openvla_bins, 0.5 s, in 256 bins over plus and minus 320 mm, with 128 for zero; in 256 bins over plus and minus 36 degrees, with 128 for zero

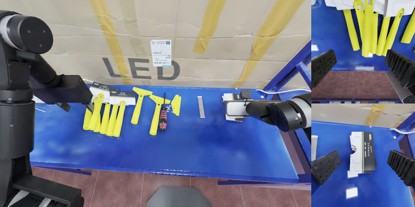R 322 5 541, 27 -7 96, 96 -1 -27, 80. L -266 14 489, 5 52 86, 100 0 -6, 80. Camera 559, -3 -51 -86

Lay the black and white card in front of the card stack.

129 134 136 129 127 125 255 128 128 128 128 128 128 255
